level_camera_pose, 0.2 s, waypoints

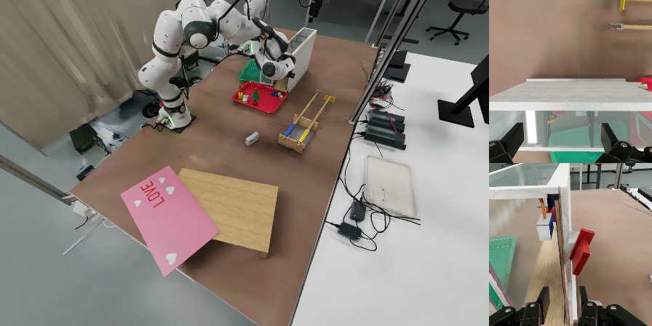R 266 685 1205, 45 50 74, 85 0 -52, 37. L 415 462 1426, 0 100 1, -52 1 -85, 87. Camera 864, -2 81 59, 100 2 0
R567671551545550574585500448037 L604616606500600501448501415087

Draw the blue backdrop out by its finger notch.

R568673554545550574585501448037 L604615606500600500448500414088
